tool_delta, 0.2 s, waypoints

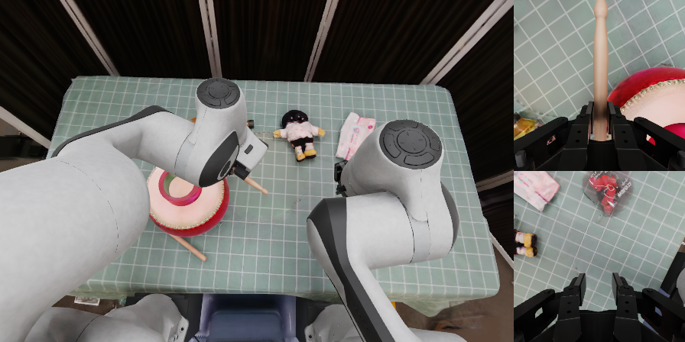R 209 624 165, 8 100 6, 35 3 -94, 32. L -58 710 273, -1 100 0, -58 -1 -81, 15. Camera 874, 1 94 35, 100 -1 0

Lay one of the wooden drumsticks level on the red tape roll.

R487500512501502492500 L489517473500500500485
